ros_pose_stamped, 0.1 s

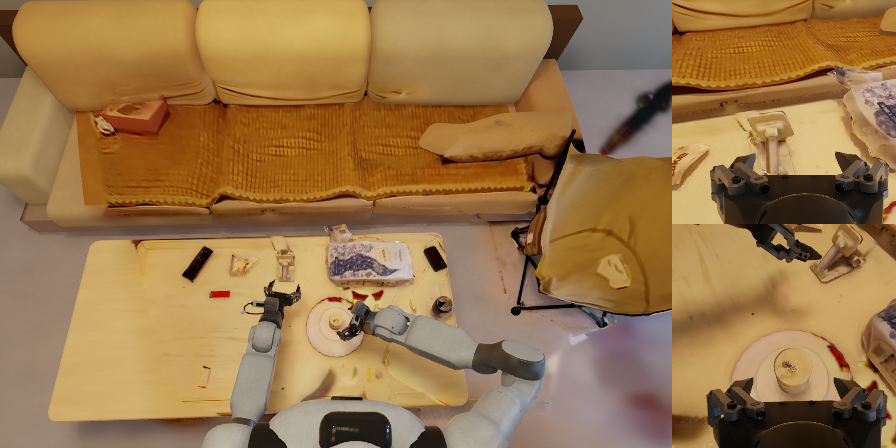R 395 -7 159, 24 45 -86, 88 -47 0, 90. L 540 200 136, 80 -13 -59, -16 -99 0, 90. Camera 66 31 1598, 44 -1 -90, 1 -100 1
right_pose: {position: {x: 0.3953, y: -0.0065, z: 0.1588}, orientation: {x: -0.826, y: -0.498, z: -0.225, w: 0.136}}
right_gripper: {position: 0.0898}
left_pose: {position: {x: 0.5400, y: 0.1996, z: 0.1363}, orientation: {x: 0.888, y: -0.072, z: 0.452, w: 0.038}}
left_gripper: {position: 0.0898}

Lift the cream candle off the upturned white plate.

right_pose: {position: {x: 0.3990, y: 0.0030, z: 0.1407}, orientation: {x: -0.825, y: -0.501, z: -0.224, w: 0.133}}
